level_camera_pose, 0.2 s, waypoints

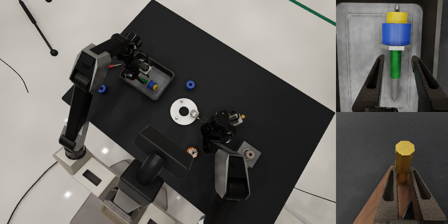R 330 785 146, 87 34 35, 37 2 -93, 16. L -113 785 346, 44 85 -29, -57 1 -82, 33. Camera 855, 0 98 22, 100 0 0
R582696286587534535537502407016 L472696337544585471443501418033

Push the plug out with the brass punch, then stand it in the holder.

R582696286587534535537502407032 L472696337544585471443501418034
